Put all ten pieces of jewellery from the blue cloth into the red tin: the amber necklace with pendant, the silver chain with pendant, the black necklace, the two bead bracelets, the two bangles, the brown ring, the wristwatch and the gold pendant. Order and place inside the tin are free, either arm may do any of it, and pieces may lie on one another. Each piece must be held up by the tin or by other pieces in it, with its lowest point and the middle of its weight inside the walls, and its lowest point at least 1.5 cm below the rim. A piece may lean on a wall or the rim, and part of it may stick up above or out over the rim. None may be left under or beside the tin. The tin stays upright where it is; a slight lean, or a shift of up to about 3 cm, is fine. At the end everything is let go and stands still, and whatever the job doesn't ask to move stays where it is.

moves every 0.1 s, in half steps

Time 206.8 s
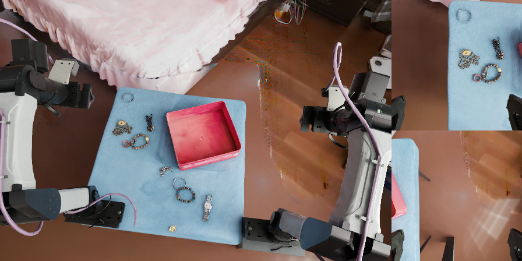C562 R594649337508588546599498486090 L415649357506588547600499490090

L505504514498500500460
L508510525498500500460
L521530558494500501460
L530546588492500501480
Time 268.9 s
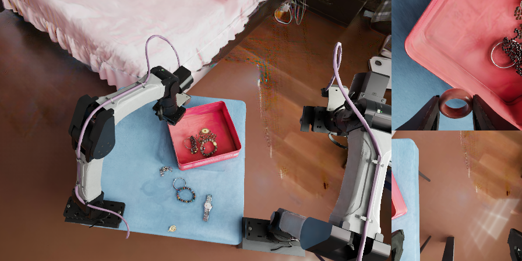C562 R594649337508588546599498486090 L482698363501600502583500444028

L617536512496586502490
L577564504494574504490
L552580502496564502490
L528574500498550500490
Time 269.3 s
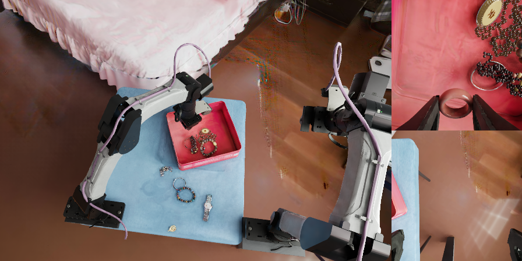C562 R594649337508588546599498486090 L497709365498600499554500416028

L522564504502540496490
L520550504501530494490
L518544504501522494490
L518532502501516494490
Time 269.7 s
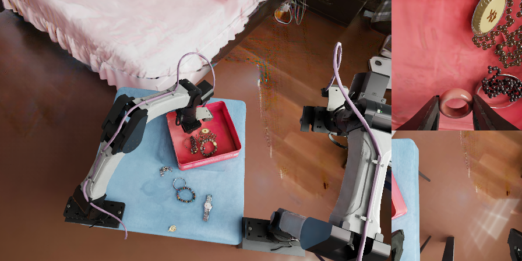C562 R594649337508588546599498486090 L498717365498600499543500410028

L516526501502512496490
L514518499502508496490
L514516497500506496490
L512516495
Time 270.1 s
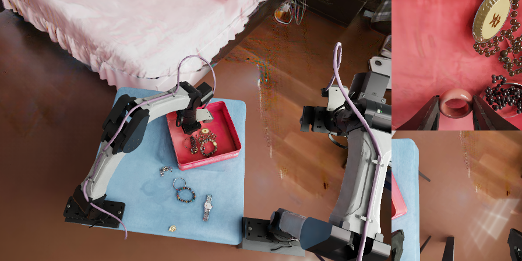C562 R594649337508588546599498486090 L498720366499600500541500409028

L512514497
L510512495
L509510493
L509508493
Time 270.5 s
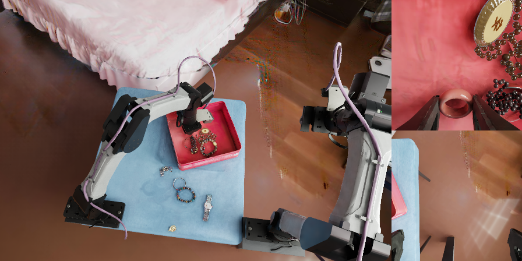C562 R594649337508588546599498486090 L499721366500600500541500409028

L509506493
L509506493
L509506493
L509506493
L509506493
L507504493
L506502496
L504500500
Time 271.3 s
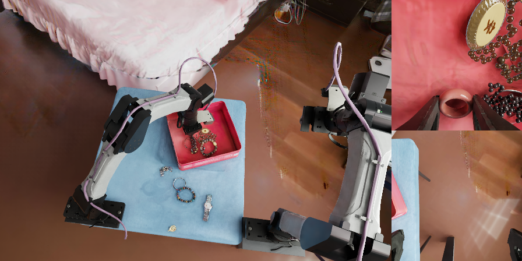C562 R594649337508588546599498486090 L499721365500600499539499408028

hold
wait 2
L502498500500500500523
L502498500500500500523
L500496500500500500520
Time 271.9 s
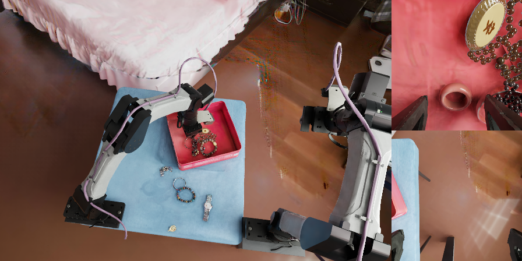C562 R594649337508588546599498486090 L499722365500600499539499408050

L502494500
L502480500
L500466498
L498430482502496500500
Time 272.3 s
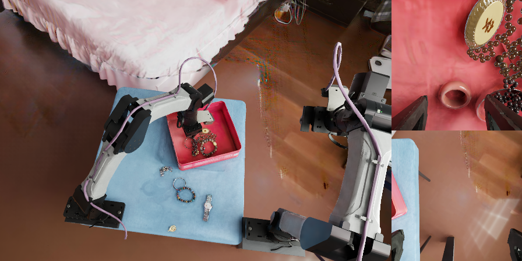C562 R594649337508588546599498486090 L499721365500600498539499408050

L497398464502492500500
L492368426504484498500
L487344399506474496500
L477358368506464496500
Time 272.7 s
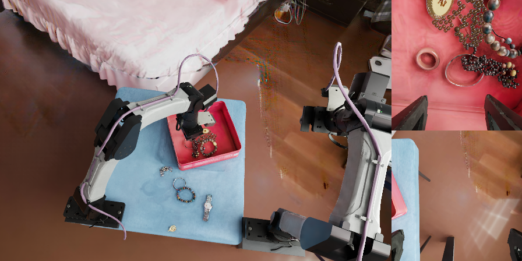C562 R594649337508588546599498486090 L499707353500600499543499410050

L469388350504456498500
L462432341500448502500
L462458341500442502500
L465480342502438500500
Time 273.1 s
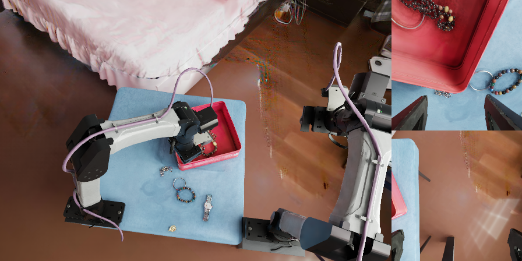C562 R594649337508588546599498486090 L494698326498600498558500418050

L469492346504436498500
L475504352506436496500
L482514357507434491500
L482526363507436491500
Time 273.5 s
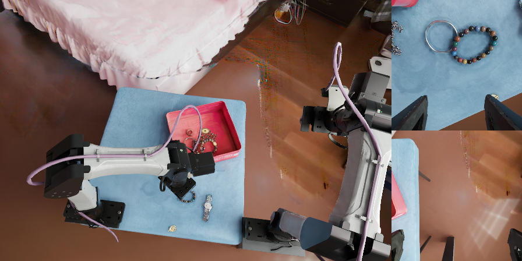C562 R594649337508588546599498486090 L489700302495600498572502430050

L484532365507436489500
L492536386505442490500
L498540402505448488500
L504538429503456488500
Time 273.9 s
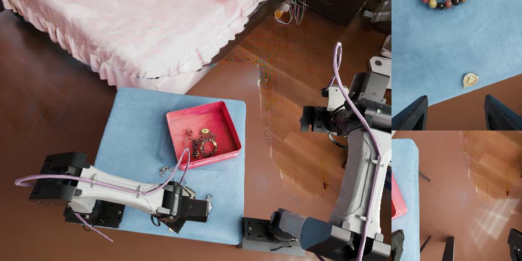C562 R594649337508588546599498486090 L485709279495600499583504445050

L506538447503464490500
L507532469503472492500
L507528483503480494500
L506514497503484494500
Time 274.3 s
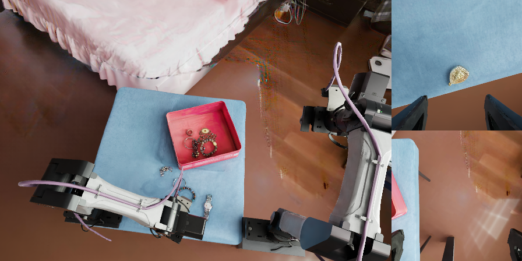C562 R594649337508588546599498486090 L485715271498600499589502455050

L506504503504488496500
L503498506504492496500
L501498508504494498500
L499496508504496500500
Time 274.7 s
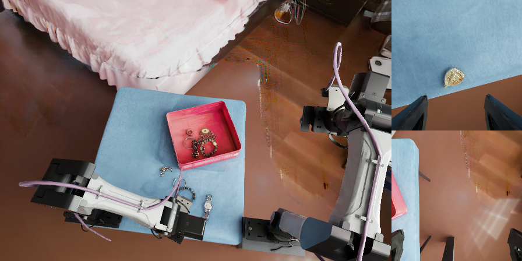C562 R594649337508588546599498486090 L486716271499600499590500457050

L497496508504496500500
L497496508504496500500
L497496508504496500500
L497496508504496500500
L497496508504496500500
L497498508
L497496508
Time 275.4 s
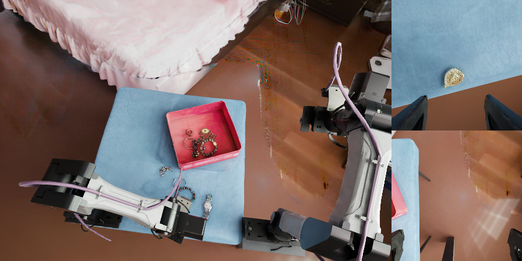C562 R594649337508588546599498486090 L486716271499600499591500458050

L497498506
L497496506
L497496508
L497496508
L497496506
L497496506
L497496506
L497496508
L497496506
L499496506
